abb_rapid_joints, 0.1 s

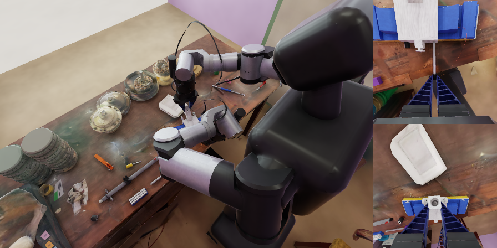R joints -83 -17 62 -38 -75 81 -30, 466 -58 90, 1 0 -100, -38 -92 -1, 28. L joints -72 26 -88 -110 46 80 4, 265 -14 41, 25 -7 -97, -36 -93 -2, 11. Camera 49 386 910, 37 -39 -85, -72 -69 0
T_ROB_R: MoveAbsJ [-83.2,-17.0,62.5,-37.6,-75.4,81.4,-30.3], vmax, fine, tool0;
T_ROB_R: g_MoveTo 28.0;
T_ROB_L: MoveAbsJ [-71.7,26.1,-87.5,-109.7,45.6,79.8,3.8], vmax, fine, tool0;
T_ROB_L: g_MoveTo 11.1;

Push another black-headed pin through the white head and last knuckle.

T_ROB_R: g_MoveTo 0.0;
T_ROB_L: MoveAbsJ [-72.7,24.9,-87.1,-107.5,46.7,80.2,5.0], vmax, fine, tool0;
T_ROB_L: g_MoveTo 0.0;
